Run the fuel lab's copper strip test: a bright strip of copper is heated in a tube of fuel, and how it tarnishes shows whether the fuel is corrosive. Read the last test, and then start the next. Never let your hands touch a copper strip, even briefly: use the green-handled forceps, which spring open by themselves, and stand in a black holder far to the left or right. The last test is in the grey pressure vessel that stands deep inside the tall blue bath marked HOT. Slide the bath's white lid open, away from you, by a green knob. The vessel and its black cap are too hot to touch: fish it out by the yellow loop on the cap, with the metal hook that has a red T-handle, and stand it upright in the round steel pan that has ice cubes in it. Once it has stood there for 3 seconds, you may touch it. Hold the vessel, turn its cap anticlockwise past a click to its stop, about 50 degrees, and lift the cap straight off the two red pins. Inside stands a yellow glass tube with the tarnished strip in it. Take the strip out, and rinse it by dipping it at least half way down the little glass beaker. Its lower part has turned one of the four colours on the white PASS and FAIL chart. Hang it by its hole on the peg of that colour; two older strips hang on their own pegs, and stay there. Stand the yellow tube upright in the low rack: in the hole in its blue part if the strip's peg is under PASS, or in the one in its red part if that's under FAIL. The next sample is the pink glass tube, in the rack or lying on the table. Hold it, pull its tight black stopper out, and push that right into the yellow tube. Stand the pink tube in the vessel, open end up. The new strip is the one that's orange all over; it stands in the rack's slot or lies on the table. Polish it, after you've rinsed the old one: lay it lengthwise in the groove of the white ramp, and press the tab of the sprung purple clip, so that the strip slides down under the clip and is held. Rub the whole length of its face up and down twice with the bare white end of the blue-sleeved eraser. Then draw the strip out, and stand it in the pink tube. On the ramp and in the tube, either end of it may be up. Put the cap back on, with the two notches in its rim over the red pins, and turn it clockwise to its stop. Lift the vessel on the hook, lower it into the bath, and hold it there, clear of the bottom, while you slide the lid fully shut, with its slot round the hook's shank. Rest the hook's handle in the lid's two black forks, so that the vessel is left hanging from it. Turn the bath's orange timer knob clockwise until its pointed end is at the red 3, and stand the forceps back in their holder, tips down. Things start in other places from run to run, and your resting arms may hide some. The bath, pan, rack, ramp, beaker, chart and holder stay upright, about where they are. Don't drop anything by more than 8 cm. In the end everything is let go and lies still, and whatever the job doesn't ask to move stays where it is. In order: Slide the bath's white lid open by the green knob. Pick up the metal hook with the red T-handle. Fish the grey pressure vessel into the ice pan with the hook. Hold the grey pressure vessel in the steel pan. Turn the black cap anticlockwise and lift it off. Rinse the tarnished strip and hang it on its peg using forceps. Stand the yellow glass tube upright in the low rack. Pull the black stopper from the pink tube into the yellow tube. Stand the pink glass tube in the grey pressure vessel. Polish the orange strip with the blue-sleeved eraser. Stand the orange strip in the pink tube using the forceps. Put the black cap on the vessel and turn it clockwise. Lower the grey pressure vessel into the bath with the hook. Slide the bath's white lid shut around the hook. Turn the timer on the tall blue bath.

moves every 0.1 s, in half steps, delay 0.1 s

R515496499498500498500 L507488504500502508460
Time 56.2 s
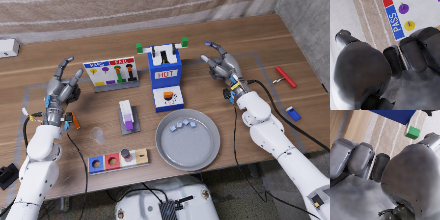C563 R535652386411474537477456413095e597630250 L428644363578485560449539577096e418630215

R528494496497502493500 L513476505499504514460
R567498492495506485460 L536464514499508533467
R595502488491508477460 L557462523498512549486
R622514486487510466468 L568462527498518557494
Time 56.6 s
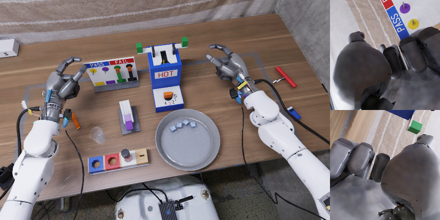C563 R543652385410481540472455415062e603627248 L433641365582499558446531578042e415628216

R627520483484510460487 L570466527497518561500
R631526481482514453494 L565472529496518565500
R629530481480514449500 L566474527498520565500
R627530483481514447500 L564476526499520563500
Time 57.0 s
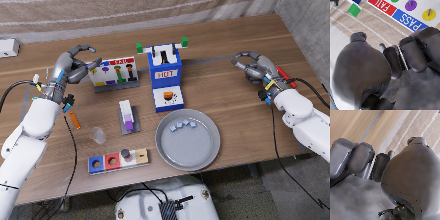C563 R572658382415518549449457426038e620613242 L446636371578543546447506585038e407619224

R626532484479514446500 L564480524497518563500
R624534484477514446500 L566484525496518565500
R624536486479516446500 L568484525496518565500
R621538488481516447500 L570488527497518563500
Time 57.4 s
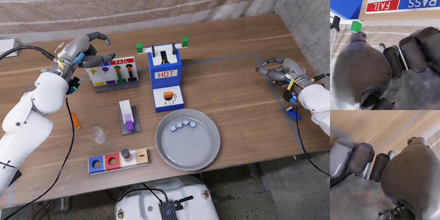C563 R598666379434554552427470439038e628600243 L457635376555576536459487590038e405610236

R620542485479514448500 L576490529497520563500
R619546487479512455500 L580498530495518558500
R621548491483512457500e489510524 L577504533496516554500
R612556494485512466500e483528523 L556516526498512538500
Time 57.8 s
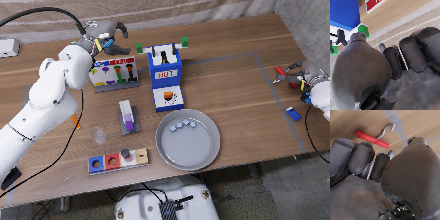C563 R619673377459577549416488447038e629595247 L470634381527592530476477594038e409602249

R593562496487512475500 L535522520499508524500
R564550499489508483500 L510520508497502514500
R536538502494504490500 L503508503
R514518503
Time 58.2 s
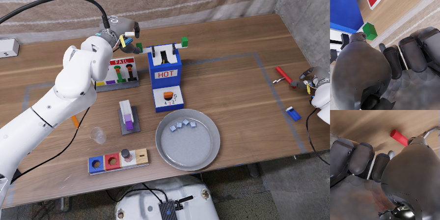C563 R637683377476586544412500453038e625600251 L476637384513595527484475595038e414598257

R504510499
hold
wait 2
R497518505497500503500 L505520505
R493534513497500505500 L512540509
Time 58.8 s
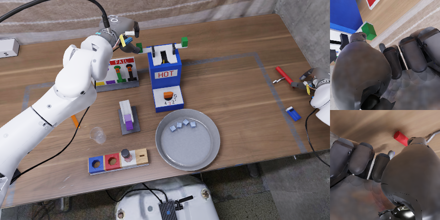C563 R637685378476587544412499453038e624602252 L476637385513595528484474595038e415598257

R491536514 L513542507
R493528513 L506534501
R496518509 L500514502500500498474
R497512505 L500506500500500498474
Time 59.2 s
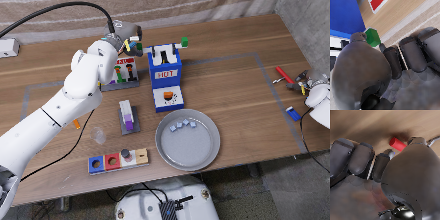C563 R636690380475587543412498453038e621605255 L478643386513595528484474595030e417600258

R498506502498500500468 L500504500498500500490
R498502500500500500468
R500500500500500500491
R500502500500500500494
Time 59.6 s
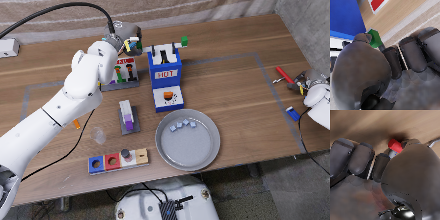C563 R636691380475587543412498453016e620605255 L478643386513595528484475595019e418600258

R500500500500500500494 L500502498500500500506
R500500500500500500494
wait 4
R500486500 L499502504
R500470500 L498502510
R502458502 L494502525
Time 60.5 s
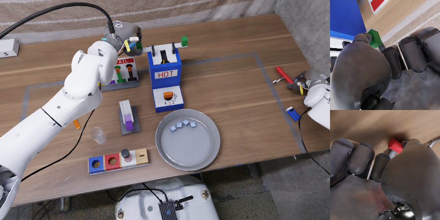C563 R635690380475587542412497453016e621604255 L478643387513595528484475595019e419600259

R502456502 L493502540
R500474502 L491502549
R500488502 L490502555
L490502557
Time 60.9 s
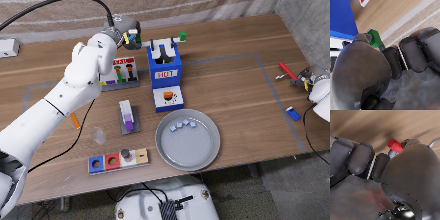C563 R635684380475587543412497453016e623602254 L476643396514595528484474595019e424597263

L490502557
L490502545
L493502533
L496502518
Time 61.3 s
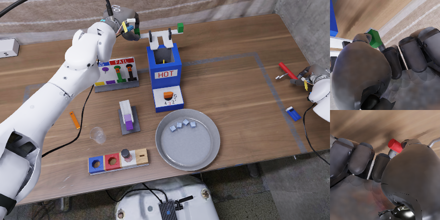C563 R635684380475587543412497453016e623602254 L474643405514595528484474595019e431593268

L499502506
hold
hold
R490488498 L500502500500500500522
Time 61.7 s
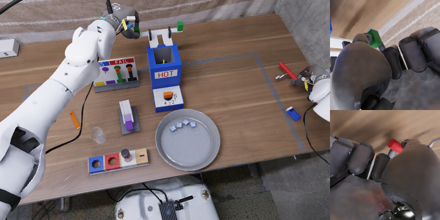C563 R635684380475587543412497453016e623601254 L474643406514595528484474595019e433592269

R482474498500496500490 L500502500500500500522
R452444496504486499490 L500502500500500500513
R428424493505480497490
R402412489508470493490 L500488500
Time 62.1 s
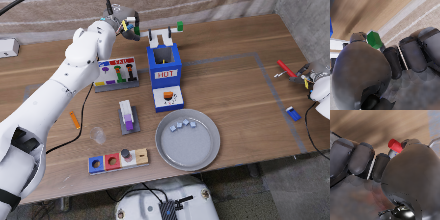C563 R627675379472586542415498447016e626595252 L474644406513595527484475595036e432592269

R390410488510466494490 L498482498
R385414485510460494490e520448472 L497458487
R383416483510458494490e516452473 L496436481
R381418480510456494490 L526418456508508490500
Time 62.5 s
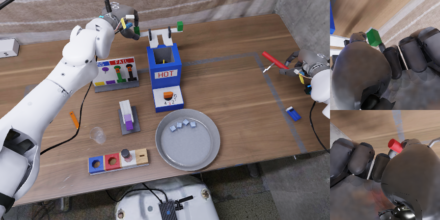C563 R608660377466585540429505430016e631586248 L474640404513595527484476596036e429592268

R381418482510454492490 L553412434514516481500
R381420482510454494490e506504475 L571424417518522475500
R381422480509456496490e505518479 L578434415520526472500
R381422482509460498490 L582444414521528470500
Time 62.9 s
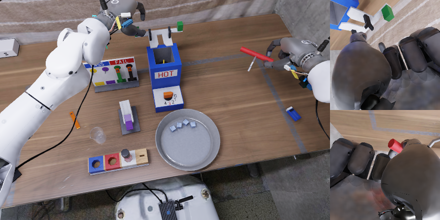C563 R582642373459585532459514410016e632581243 L486623389532588534492466594036e416597258

R380420486509460496490 L582448414521528470500
R380420486510462494490e496490520 L586454414521526470500
R378422486509464496490e494484527 L588456417521524470500
R380430488509470498490 L586470427515520477500
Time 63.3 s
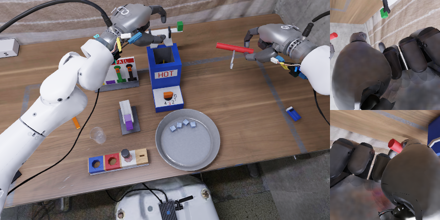C563 R561630370454585526481519404016e632579245 L501614375553575538499455589036e412604250

R388440488507474495490 L581480438512518482500
R422460491505482495490 L561490462509512488500
R442474494502488500490e493556523 L543504481506506493500
R462480498502494502490e493554513 L519506496
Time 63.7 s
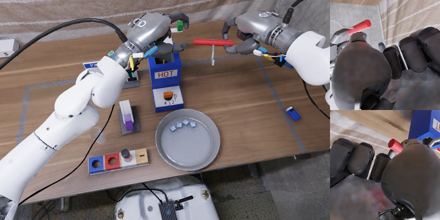C563 R544620368453586522496523403016e631575251 L515610364566565538503448585036e414609247

R480490498 L506504499
R496496501
hold
hold
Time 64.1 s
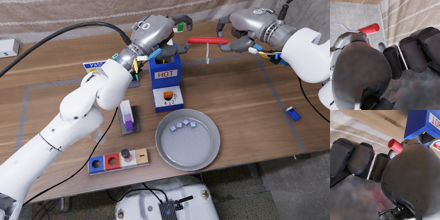C563 R540618368452585522497523403016e630581253 L517611364566565538503448585036e415610248

hold
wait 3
L510516508500502500500
L522530519500504500500
L527534518
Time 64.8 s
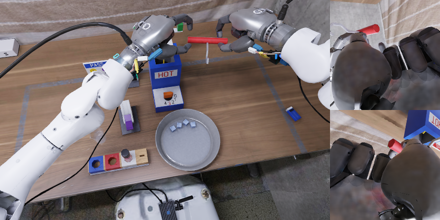C563 R540618368452585522497523403016e630581253 L518613366567564537504447585036e417611249

L523528515
L516516510
L513510505
L508504502500500500469
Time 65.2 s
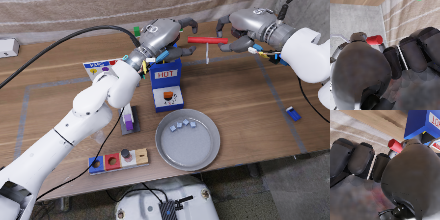C563 R540618368452585522497523403016e630581253 L522617368567565537504447585036e421611251

L504500499500500500469
L502500500500500500490
L502500500500500500494
L502500500500502500494
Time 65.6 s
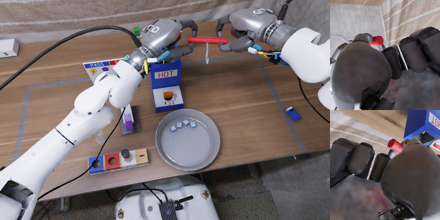C563 R540618368452585522497523403016e630581253 L522617368567565537504447585016e421611251

L500500498500502500494
hold
hold
hold
